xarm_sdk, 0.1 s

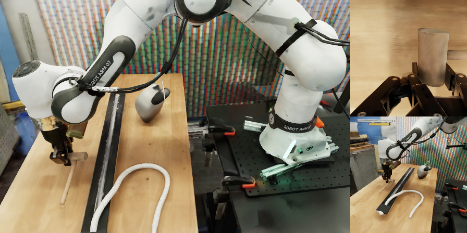R 713 12 55, -3 -2 -100, -1 100 -2, 34. Camera 383 576 707, -3 -76 -65, -100 4 0
arm.set_servo_cartesian([713.1, 11.9, 54.8, -178.9, -1.5, -179.2])
arm.set_gripper_position(344)

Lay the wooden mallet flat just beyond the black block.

arm.set_servo_cartesian([720.6, 10.0, 31.8, -179.8, -0.2, -177.5])
arm.set_gripper_position(0)
